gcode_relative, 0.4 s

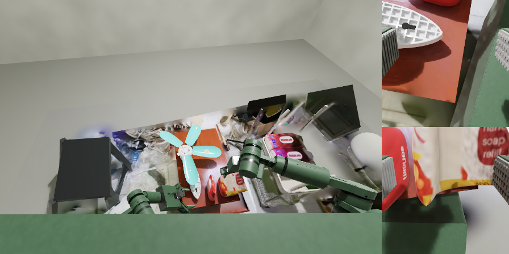R 438 -216 181, 8 0 -100, 2 -100 1, 74. L 342 2 126, 20 -55 -81, -94 -33 -1, 74. Base. Camera 114 2 1004, 62 -1 -79, 0 -100 0

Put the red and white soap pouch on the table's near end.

M2
